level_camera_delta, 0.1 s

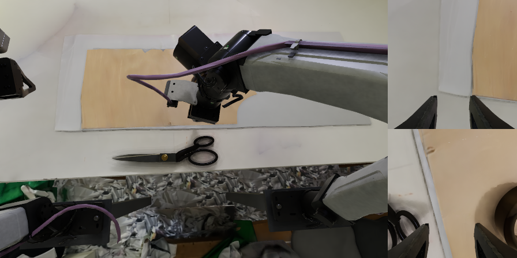R 23 484 199, -22 98 3, 16 0 99, 40. L -365 388 211, -6 94 34, 99 0 17, 27. Camera 555, 2 96 30, 100 -2 0

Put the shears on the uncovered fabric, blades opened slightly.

R512504462500489487496 L500500500500500500501
